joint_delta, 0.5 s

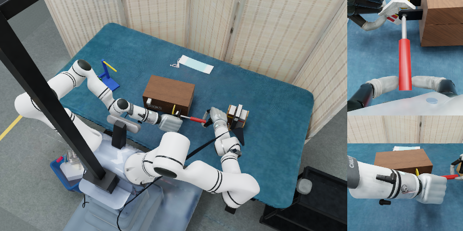R joints 9 -93 59 -90 34 10 -135, 399 -214 78, -14 63 -76, 99 15 -5, 16, tips -2 97 118, -15 113 148, -15 87 76, -34 78 72, -51 80 66. L joints -65 -106 -22 -92 23 28 144, 332 -71 57, 43 19 -89, 1 -98 -20, 7, tips 0 96 114, 21 109 145, 21 87 84, 37 78 73, 54 80 67. Camera -237 -341 1155, 48 22 -85, 42 -91 1

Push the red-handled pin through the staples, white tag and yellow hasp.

R492471518479476534495484t500500500r500500500 L500500500500500500500493t500500501i500500500r500500500
